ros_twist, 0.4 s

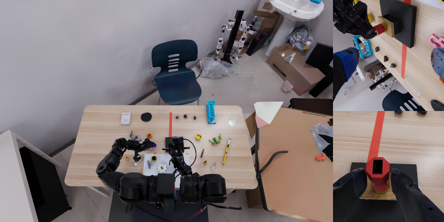R 363 -19 92, 88 6 -48, 7 -100 -1, 22. L 300 125 125, 14 -81 -57, 9 58 -81, 80. Camera -139 9 1249, 53 2 -85, 1 -100 -2

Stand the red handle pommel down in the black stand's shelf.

right_twist: {linear: {x: 0.008, y: -0.003, z: 0.003}, angular: {x: 0.00, y: -0.01, z: -0.09}}
right_gripper: {position: 0.000}
left_twist: {linear: {x: 0.000, y: 0.000, z: 0.000}, angular: {x: 0.00, y: 0.00, z: 0.00}}
left_gripper: {position: 0.080}
